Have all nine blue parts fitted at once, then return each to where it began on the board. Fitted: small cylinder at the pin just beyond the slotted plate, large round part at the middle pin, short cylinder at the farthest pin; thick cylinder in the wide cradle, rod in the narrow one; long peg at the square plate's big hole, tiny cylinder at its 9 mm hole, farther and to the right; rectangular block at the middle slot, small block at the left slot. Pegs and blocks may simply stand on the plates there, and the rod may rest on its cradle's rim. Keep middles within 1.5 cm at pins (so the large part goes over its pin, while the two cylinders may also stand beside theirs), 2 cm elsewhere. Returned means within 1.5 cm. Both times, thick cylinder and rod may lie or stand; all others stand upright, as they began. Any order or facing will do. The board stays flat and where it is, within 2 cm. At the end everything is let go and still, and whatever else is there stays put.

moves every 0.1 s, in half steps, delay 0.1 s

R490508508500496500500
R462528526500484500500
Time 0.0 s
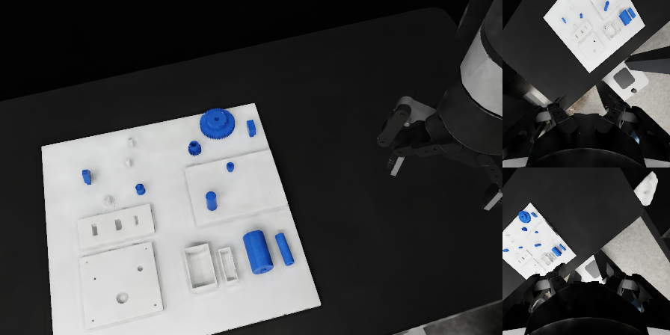C560 R547614314500600500592500460085 L427612276498600500590501456085

R415560551500466500500
R355600567500448500500
R295642569500430500500
R324624549498442499500
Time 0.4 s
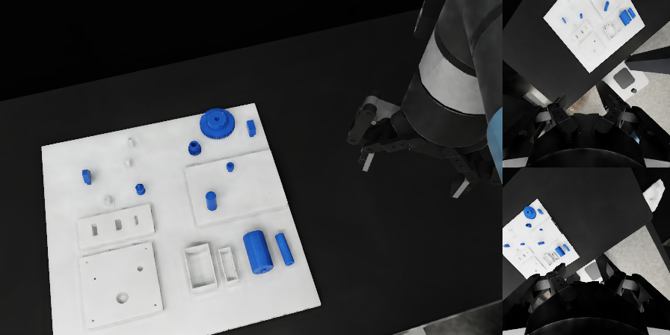C560 R538620320500600501596500471085 L427612276498600500590501456085

R288648526498434499500
R268664497498432499500
R313634487498446499500
R304646463498444499500
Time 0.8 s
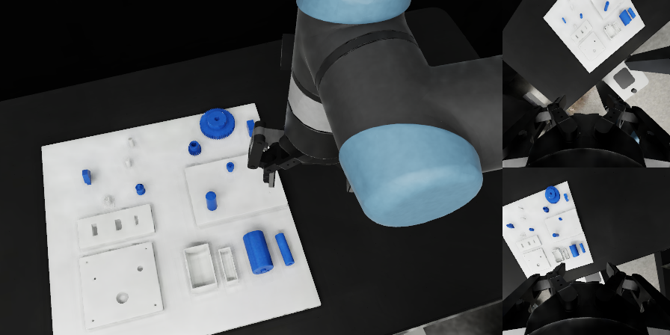C560 R513636325500600501600500498085 L427612276498600500590501456085

R320638446498448499500
R350618444498456499500
R394588453498468499500
R434556465498480499500
